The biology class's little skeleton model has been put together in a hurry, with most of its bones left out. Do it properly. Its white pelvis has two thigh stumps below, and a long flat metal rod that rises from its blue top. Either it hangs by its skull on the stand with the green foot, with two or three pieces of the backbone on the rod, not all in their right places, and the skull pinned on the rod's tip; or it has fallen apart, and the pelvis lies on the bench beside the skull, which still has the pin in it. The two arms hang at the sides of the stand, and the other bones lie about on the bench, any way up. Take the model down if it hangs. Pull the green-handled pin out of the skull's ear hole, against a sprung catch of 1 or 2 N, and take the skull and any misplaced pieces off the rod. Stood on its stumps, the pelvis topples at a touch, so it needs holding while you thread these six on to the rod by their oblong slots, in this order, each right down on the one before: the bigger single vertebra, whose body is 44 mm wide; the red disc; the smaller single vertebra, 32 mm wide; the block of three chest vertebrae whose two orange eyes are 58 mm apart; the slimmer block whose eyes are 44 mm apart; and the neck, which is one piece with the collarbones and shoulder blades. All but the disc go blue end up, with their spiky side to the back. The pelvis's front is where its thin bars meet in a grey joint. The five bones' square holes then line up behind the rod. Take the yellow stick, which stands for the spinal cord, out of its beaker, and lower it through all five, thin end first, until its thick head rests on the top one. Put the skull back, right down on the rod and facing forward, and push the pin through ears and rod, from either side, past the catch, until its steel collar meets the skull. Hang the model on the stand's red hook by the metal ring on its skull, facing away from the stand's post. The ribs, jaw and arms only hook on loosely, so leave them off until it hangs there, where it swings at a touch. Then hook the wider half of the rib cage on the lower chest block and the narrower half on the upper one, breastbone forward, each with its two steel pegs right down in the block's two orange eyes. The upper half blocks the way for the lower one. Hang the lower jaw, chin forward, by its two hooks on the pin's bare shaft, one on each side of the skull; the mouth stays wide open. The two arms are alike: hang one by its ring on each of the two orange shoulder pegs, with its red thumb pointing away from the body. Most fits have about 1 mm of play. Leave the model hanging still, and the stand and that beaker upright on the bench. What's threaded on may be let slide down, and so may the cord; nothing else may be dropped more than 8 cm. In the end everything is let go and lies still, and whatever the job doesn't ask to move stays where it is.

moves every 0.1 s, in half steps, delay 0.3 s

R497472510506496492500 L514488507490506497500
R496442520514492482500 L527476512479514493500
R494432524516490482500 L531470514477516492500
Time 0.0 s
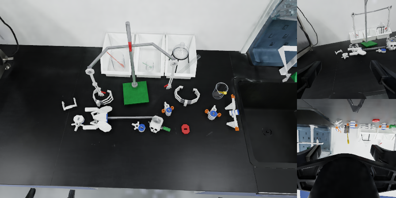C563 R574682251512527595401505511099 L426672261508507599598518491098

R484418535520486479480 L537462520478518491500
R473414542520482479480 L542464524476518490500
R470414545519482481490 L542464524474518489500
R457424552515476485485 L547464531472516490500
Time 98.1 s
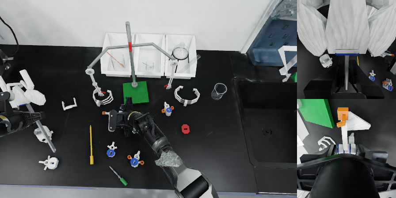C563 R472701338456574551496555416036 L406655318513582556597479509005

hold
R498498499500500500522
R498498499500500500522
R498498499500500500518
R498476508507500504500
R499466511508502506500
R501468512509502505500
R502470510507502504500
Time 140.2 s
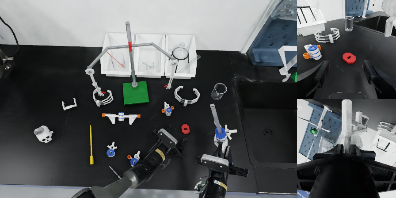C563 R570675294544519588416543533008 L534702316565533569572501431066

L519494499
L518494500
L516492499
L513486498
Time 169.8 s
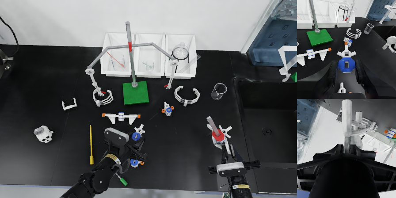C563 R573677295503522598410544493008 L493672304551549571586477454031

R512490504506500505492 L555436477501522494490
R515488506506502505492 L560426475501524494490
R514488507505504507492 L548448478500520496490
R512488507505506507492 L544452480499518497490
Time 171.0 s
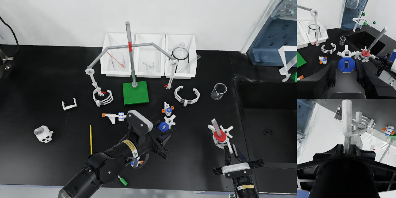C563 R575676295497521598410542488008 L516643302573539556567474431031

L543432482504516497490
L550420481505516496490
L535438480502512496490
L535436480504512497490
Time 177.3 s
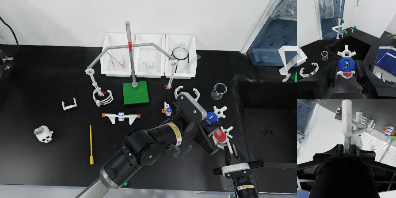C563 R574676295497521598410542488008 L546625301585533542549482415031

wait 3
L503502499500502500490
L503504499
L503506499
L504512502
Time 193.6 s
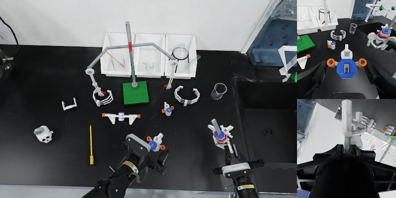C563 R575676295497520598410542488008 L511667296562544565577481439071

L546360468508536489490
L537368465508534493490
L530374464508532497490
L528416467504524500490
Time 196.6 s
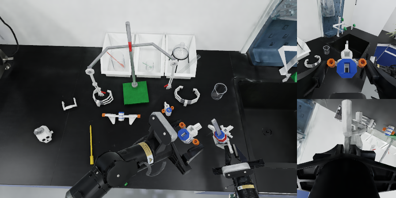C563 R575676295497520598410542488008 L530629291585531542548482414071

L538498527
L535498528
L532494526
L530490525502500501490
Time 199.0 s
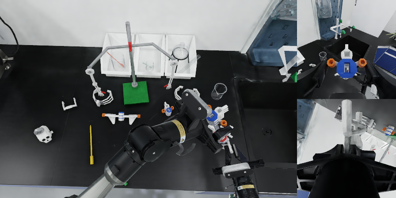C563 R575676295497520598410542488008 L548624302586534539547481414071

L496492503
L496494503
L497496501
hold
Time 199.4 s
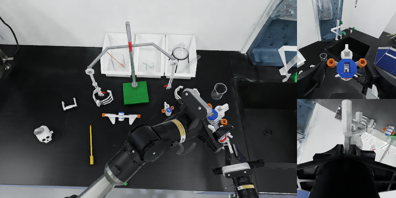C563 R575676295497521598410542488008 L548623302586532540547482414071

hold
L498494499
L498490499
L498490499
L499492497
L499500497500500500490
L499504497
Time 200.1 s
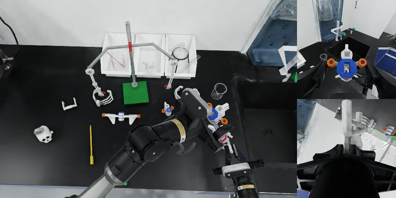C563 R575676295497521598410542488008 L548622302586531541547482414071

L498504499
L500502500
L502502501
L503506499
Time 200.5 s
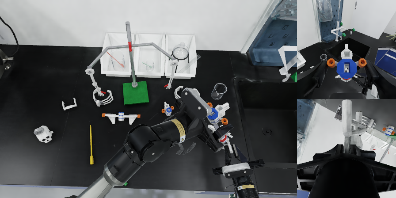C563 R575676295497521598410542488008 L548621302586531541547482414071

L505512503
L507516504
L508516502
L509516500497500501490
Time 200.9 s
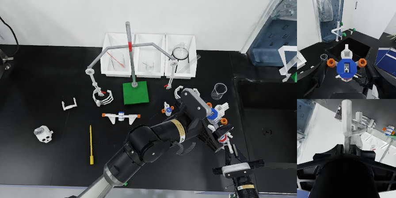C563 R575676295497521598410542488008 L548622302586531541548483414071

L510514498
L511514497
L508514497
L508514497
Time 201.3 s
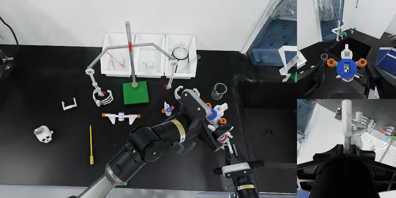C563 R575676295497521598410542488008 L548624303585531542548483414071

L508512497
L506510497
R497496501 L506510497
R497496501 L507510495
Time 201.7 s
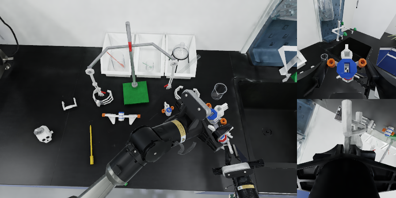C563 R575677295497521598410542488008 L549625303585531542548483414071

L506510497
L506510497
L505508498
L503508499
L503508499
L502506501
hold
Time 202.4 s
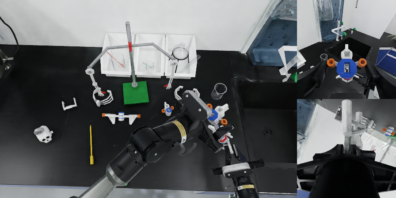C563 R575677295497521598410542488008 L549625303586531542548483414071

hold
hold
hold
L498494499
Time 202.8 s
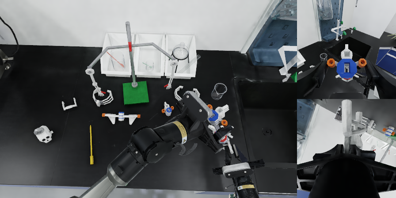C563 R575676295497521598410542488008 L550626303586531541548483414071

L498494499
L502500501
L504504500
L506508501
L509512500
L511516501
L511512501
L506506501
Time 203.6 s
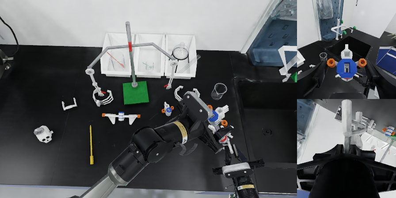C563 R575676295497521598410542488008 L550627303585532541548482414071

L504502502
hold
hold
hold
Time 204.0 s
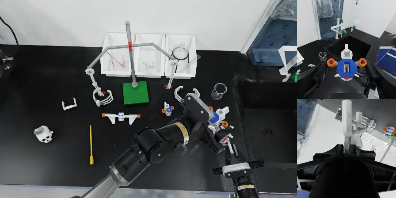C563 R575676295497521598410542489008 L551629303585532541548482414071

L502498501501500498524
L502500501501500498524
L500500500500500500520
hold
hold
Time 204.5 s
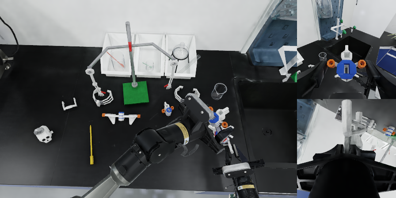C563 R575676295497521598410542489008 L551629303586532541548482414074

hold
hold
hold
hold
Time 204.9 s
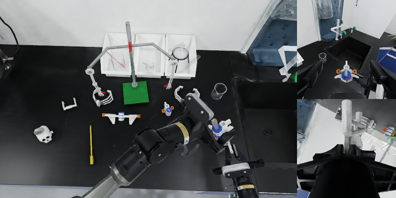C563 R575676295497521598410543488008 L551629303586531541548482414094

hold
hold
hold
hold
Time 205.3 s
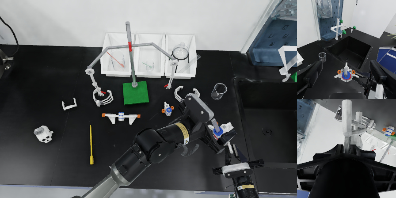C563 R575676295497521598410542488008 L551629303586532541548482414094

L480492494
L461486488
L443484484501498498500
L433474481502496496500
L436498502502486492489
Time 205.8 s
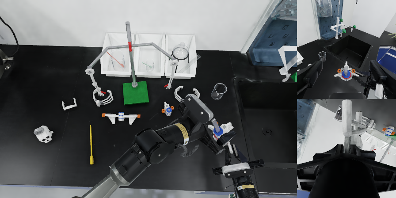C563 R575676295497521598410542488008 L551630302585533540548482414094

L444530520502480492489
L457546530501478494494
L463560535500476496490
L462564539502476496491
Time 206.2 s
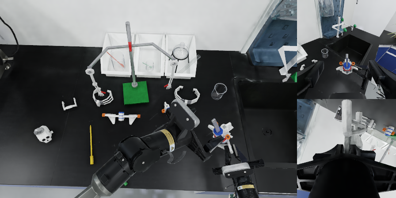C563 R575676295497521598410542488008 L541629299584533543550482415087

L462564539504474497495
L459568539504474500491
L457570538504474502492
L459568535505476503500
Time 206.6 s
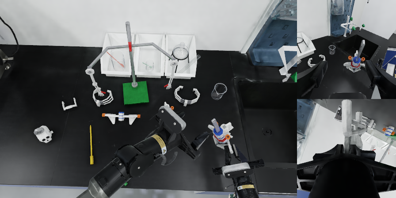C563 R575676295497521598410542488008 L535640303579531552559481422075

L458568532504476505492
L456570536505476507492
L456574536506476510500
L457582538505476512490
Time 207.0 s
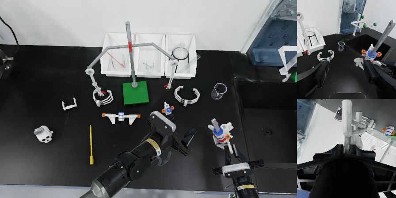C563 R575676295497521598410542488008 L529651308571531563569483430065

L459592539504476514491
L462594539505478516500
L468594540505480516495
L473594542505482516495
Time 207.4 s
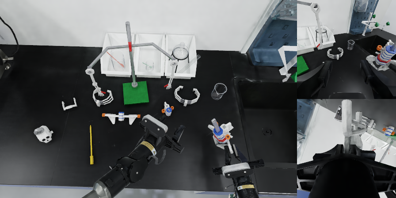C563 R575676295497521598410542488008 L523660312562531572578486439053

L477592544505484516500
L487592545504488514500
L495590547504490514500
L500578547505492512500
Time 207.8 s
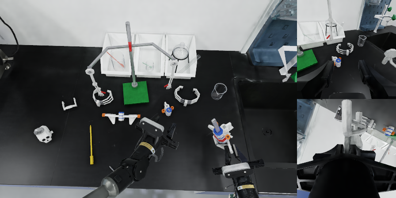C563 R575676295497521598410542488008 L518674318551533579585491449047

L501546532507496508500
L505532530506498505500
L508526531506500505500
L510524532506502505500
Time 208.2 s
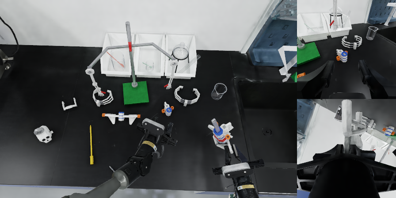C563 R575676295497521598410542488008 L518689324544536582589496454047

L506526528506502505500
L504520522506502505500
L502510517506502505500
L503502515507502504500
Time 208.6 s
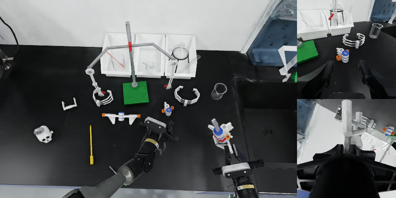C563 R575676295497521598410542488008 L519694329543536583590497456047

L502500517507502504500
L501502519507502504500
L503504520507502504500
L503502520507502504500
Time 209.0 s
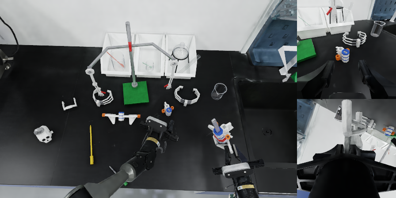C563 R575676295497521598410542488008 L521697331542536583590497456047

L501500514506502505500
L499496511506502505500
L498494508506502505500
L497494505504502505500
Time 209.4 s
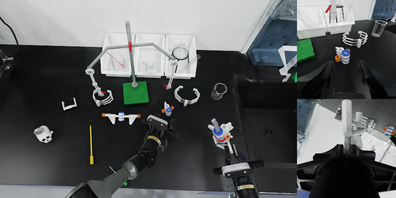C563 R575676295497521598410542488008 L522699333542536583590497456047

L495494504504502505500
L495494504
L495494504
L498494504
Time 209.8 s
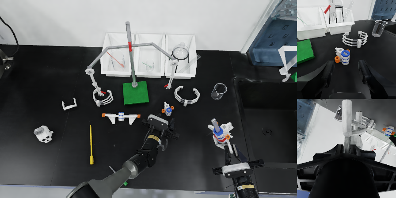C563 R575676295497521598410542488008 L522699333542535584590498456047

L500496500
hold
hold
hold
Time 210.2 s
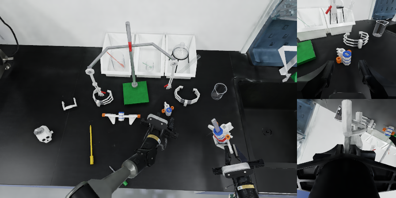C563 R575676295497521598410542488008 L521699334542535584590499455047

hold
L508502515
L514506530
L517510536
